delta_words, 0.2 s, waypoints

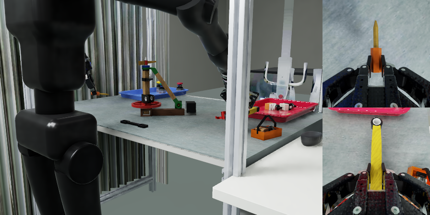R 290 223 1079, 36 83 43, 77 0 -64, 21. L -347 223 1595, 33 94 3, 10 0 -100, 19. Camera 289, 0 19 98, 100 1 0

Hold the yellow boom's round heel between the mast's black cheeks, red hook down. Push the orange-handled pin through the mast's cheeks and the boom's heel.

R right 1 up 1 tipleft 1 close 7 L away 1 tipaway 0 close 8
